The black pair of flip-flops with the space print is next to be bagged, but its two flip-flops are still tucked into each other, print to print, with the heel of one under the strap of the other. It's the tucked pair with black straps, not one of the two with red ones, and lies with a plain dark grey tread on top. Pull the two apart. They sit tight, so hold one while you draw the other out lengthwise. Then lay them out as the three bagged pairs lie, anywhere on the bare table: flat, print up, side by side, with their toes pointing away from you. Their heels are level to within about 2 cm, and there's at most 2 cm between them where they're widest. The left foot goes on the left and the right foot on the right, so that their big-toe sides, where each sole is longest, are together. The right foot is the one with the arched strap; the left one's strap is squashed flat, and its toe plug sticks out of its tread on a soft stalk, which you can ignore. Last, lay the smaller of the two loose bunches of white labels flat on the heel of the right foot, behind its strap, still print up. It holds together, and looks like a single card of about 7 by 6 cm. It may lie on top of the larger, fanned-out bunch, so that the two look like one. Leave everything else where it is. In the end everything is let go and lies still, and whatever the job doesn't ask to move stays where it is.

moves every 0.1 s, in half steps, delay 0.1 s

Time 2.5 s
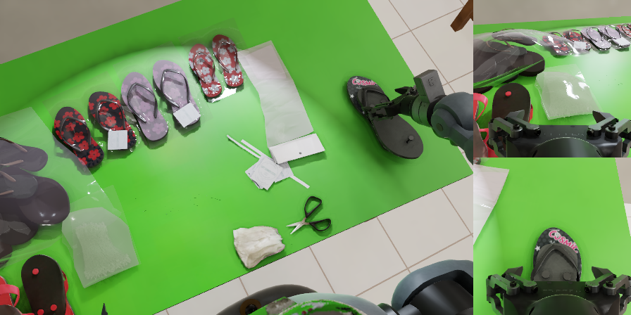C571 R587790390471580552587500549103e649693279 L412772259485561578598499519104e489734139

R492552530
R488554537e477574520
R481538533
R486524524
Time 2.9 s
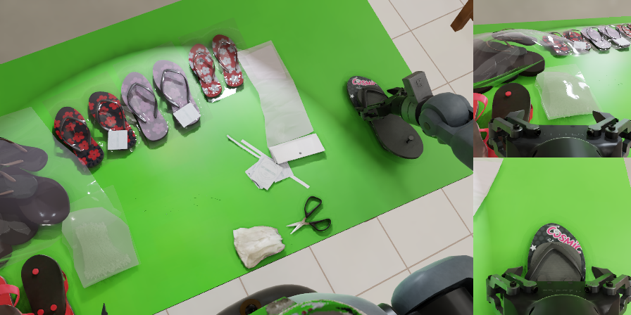C571 R586800395472581551587499549103e646697286 L412772259485561578598499519104e489734139

R495508515499500502460
R496506503499500502460
R499500502500500500460
R499504497498500499460
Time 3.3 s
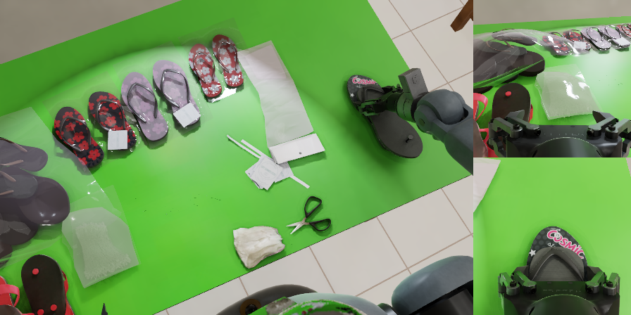C571 R585801398471580552587500549084e644703286 L412772259485561578598499519104e489734139

R497504496498500499460
R497504496500500500460
R497504496e501492503
R497504496
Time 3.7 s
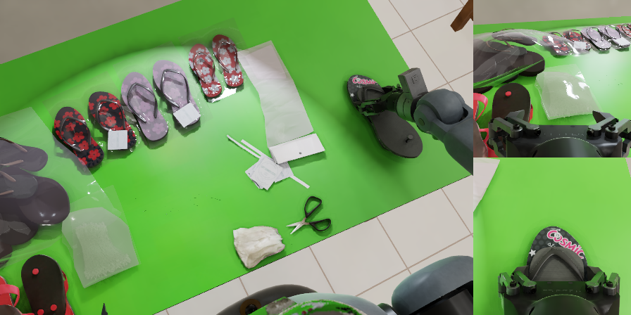C571 R585801398471581552588500548084e644703286 L412772259485561578598499519104e489734139

R498504495
R498504495
R498504495
R498504495
R498504495
R498504495
R498504495
R498504495
R497502496
R499502497
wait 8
R497478496502500501490
R495454497504500502490
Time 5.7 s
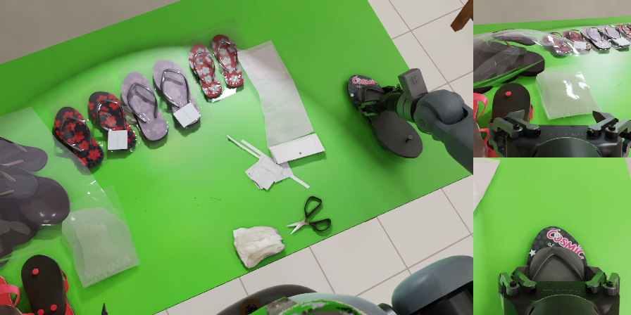C571 R585801397471581552588500548084e645699287 L412772259485561578598499519104e489733138

R480422499509496504490 Le479472474
R467396504513492509490 Le471464468
R436402486513480511490 L504504497
R409418468510468512490 L503502499
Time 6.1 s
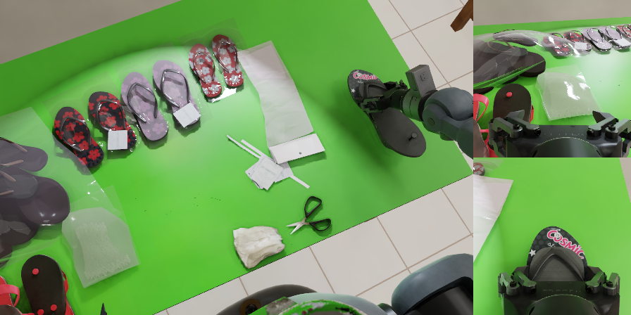C571 R580787395465577554586503551084e646682290 L412771259485561578598499520104e486729135

R391430455508464515490 L506496505503502499500e478474478
R392432457509464518490 L512492512507506499500e472466475
R385426461511462519490 L522488518511510496500
R387424462512464517490 L526482524514510494500
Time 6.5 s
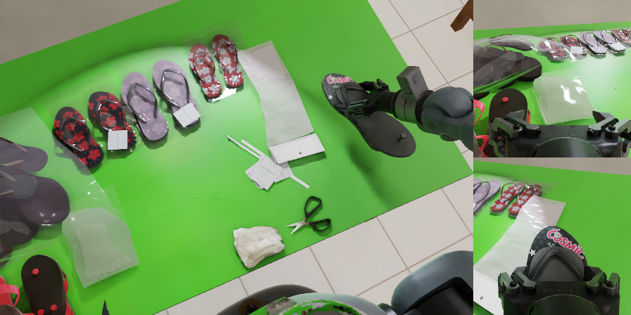C571 R560775385445570545570509571084e642664295 L414769262488557581599498517104e482726132

R387422457510464516490 L531472536521514495500e479492494
R387418453510462516490 L537466543525516495500e471494495
R391420450510462516490 L539472539523518494500
R392426444508464515490 L539470542524518492500
